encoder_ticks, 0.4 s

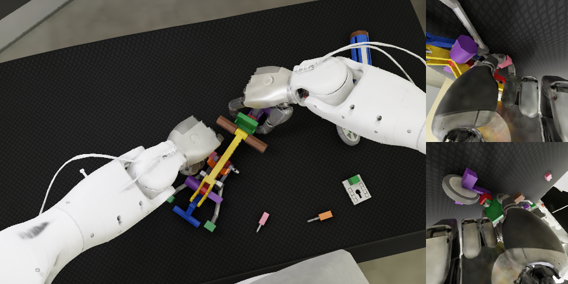R joints 86 -34 -24 68 -97 -2 25, 494 -89 57, -16 21 -96, -77 -64 -1, 45, tips -47 -71 198, -46 -129 200, -20 -77 100, 0 -78 94, 18 -84 82. L joints 88 -28 -35 83 -106 -14 -3, 456 23 24, 10 -13 -99, 72 -68 16, 15, tips -41 84 191, -41 109 192, -22 77 101, -3 78 96, 16 84 85. Camera 239 62 940, 25 -6 -97, -24 -97 0
3032,1656,1771,2819,939,2027,2328,45,-47,-71,198,-46,-129,200,-20,-77,100,0,-78,94,18,-84,82,3054,1725,1644,2991,844,1893,2017,15,-41,84,191,-41,109,192,-22,77,101,-3,78,96,16,84,85

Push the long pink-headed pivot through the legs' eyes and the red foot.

3032,1655,1771,2822,938,2027,2326,49,-47,-71,198,-46,-128,200,-20,-77,100,0,-78,94,18,-84,82,3055,1724,1643,2994,842,1894,2016,0,-41,84,191,-41,109,192,-22,77,101,-3,78,96,16,84,85
